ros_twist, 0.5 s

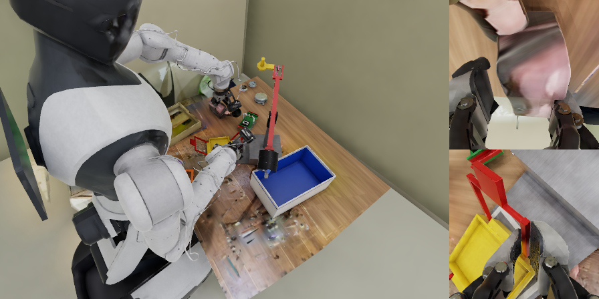R 424 -17 61, 71 37 -60, 15 -91 -39, 8. L 522 268 56, 7 14 -99, -100 2 -7, 54. Camera -6 -477 919, 35 47 -81, 80 -60 0

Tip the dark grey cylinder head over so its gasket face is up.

right_twist: {linear: {x: -0.007, y: -0.004, z: 0.010}, angular: {x: -0.22, y: -0.33, z: -0.10}}
right_gripper: {position: 0.002}
left_twist: {linear: {x: 0.000, y: 0.000, z: 0.002}, angular: {x: 0.00, y: 0.00, z: 0.00}}
left_gripper: {position: 0.012}
